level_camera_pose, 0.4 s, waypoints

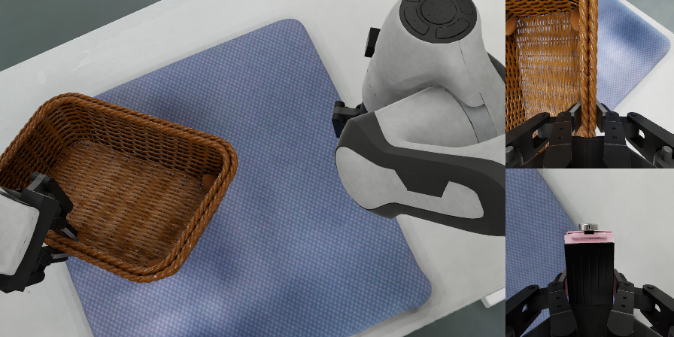R 162 942 370, -1 100 0, 98 1 -19, 47. L -215 857 220, 37 93 7, -35 21 -91, 12. Camera 1054, 0 94 34, 100 0 0
R540736343499600500598501481047 L446714305537593507465521409012

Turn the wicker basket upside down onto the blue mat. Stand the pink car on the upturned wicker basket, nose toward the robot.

R546734344500600500599500490007 L446715305537593505465519408000
